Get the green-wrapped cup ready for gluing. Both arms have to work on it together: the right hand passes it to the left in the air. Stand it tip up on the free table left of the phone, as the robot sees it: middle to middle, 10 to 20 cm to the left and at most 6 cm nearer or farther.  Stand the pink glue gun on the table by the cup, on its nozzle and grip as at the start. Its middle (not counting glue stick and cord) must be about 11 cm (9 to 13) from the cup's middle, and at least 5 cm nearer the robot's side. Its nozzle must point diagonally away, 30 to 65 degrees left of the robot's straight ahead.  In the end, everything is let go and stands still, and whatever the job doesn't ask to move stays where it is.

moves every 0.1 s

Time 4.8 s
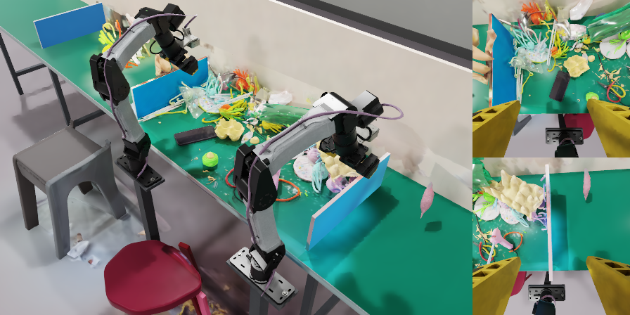C541 R577686460532589531568502426095 L454685589532589533568502427094

R494501505501498500480 L500501499500501499480
R488502510502496500480 L501502498500502499480
R478503518504492499489 L501504496500504497489
R468503524505489499500 L502503493501507496500
R464501527507488498500 L503503490502510494500
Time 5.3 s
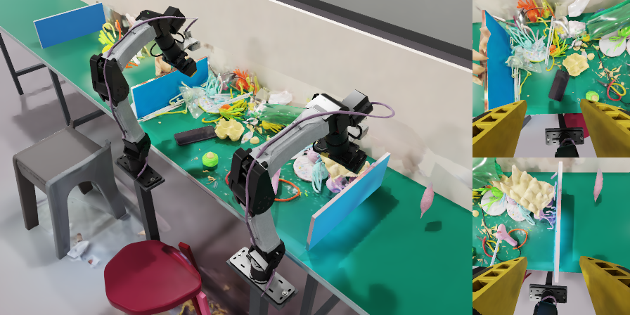C541 R570688465529589536574503433075 L454688589534589531566501425076

R464501529508488498500 L503502489503512492500
R466502529508489499500 L504502489503513491500
R467502530509489499500 L505503489503513491500
R467502530509489499500 L507502490503514490500
R467502530509489499500 L507503489503514490500
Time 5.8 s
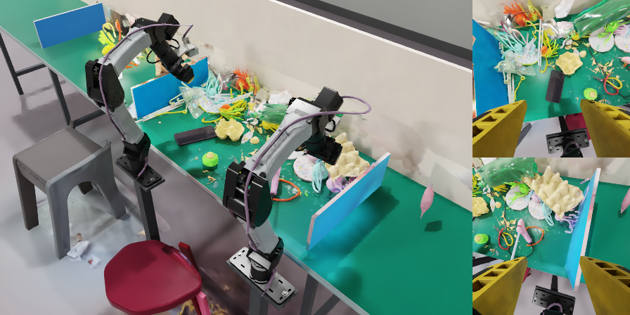C541 R556690476523585547585506448075 L454691585543586527556497418076

R467502530509489499500 L507502489503514490500
R468503530509489499500 L507502489504515490500
R469504530509490499500 L507501489504515490500
R470505530509490498500 L507502488504515490500
R470505530509490498500 L508501488503515490500
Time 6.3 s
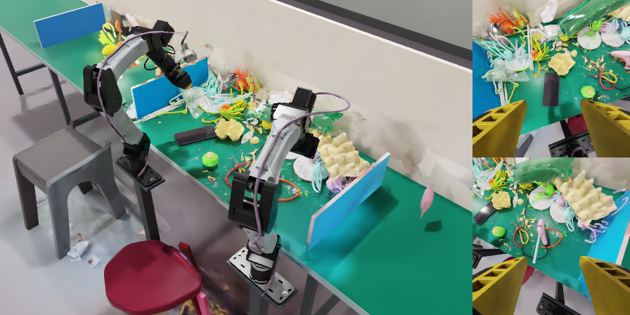C541 R541694487513581557593509465075 L455695582554582521544494410076

R471505530509490498500 L507501487503515489500
R471505530509491498500 L507501488503515489500
R471506530510491498500 L507502487503515489500
R471508531510491498500 L508502486503516489500
R471509531510490498500 L508501486503515489500
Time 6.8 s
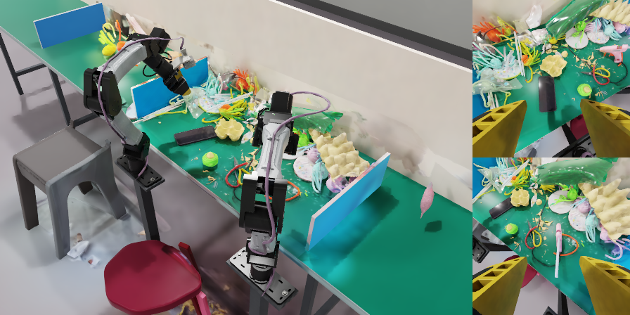C541 R528699497504577564598510482075 L456699578563577513530492405076

R472509532510490498500 L507501486503515489500
R472511533510490498500 L507501486504515489500
R471513533509490498500 L506501485503515489500
R470514533509490499500 L506501485503515489500
R471514532510490499500 L506500485503515488500
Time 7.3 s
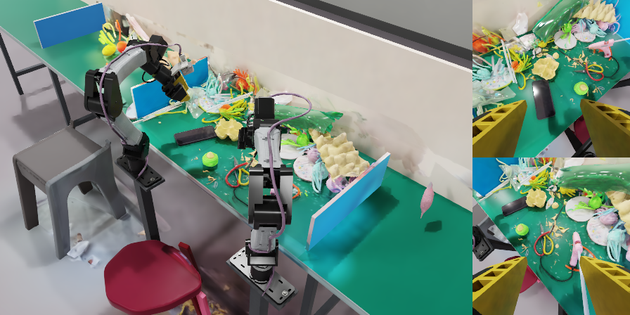C541 R516706508495572569600510497075 L457703575570571505515491402076

R471514532510490499500 L506501484503515488500
R470515531510490499500 L506501484503515488500
R469515532511489499500 L506501484503515488500
R470516531511488498500 L506500484502515488500
R470517530511488498500 L506501484501515489500
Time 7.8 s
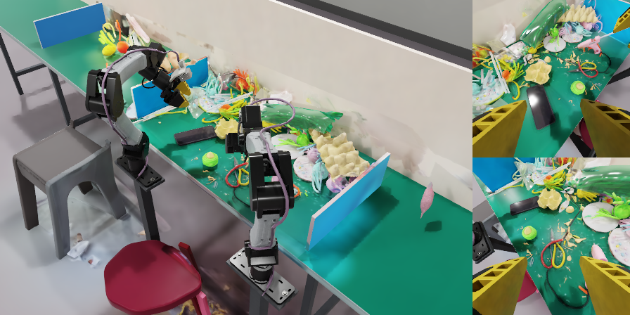C541 R505716517487568572599508510075 L458706571576564496499495400076

R469517530511488499500 L506502484500514489500
R468517529511487499500 L505504483499514489500
R468518528510487499500 L504504482499513489500
R468518527510487499500 L504503483499513489500
R467520526510487500500 L504502483498512489500
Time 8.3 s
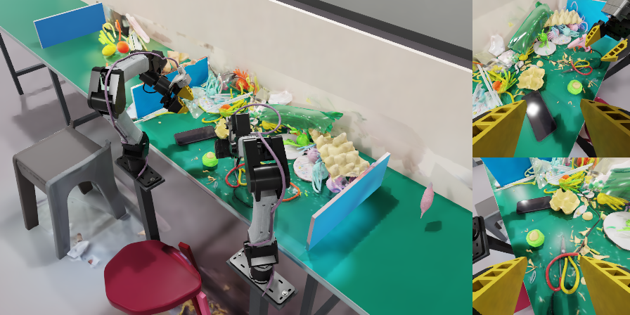C541 R495727527478564574597506524075 L459710568580559486483498401076

R467521524510487500500 L504501484498512489500
R476512517509490500500 L503498487497508491500
R478510516509491500500 L502497488497507492500
R479507515509492500500 L502496488496505493500
R478511515507491500500 L502497488495505493500
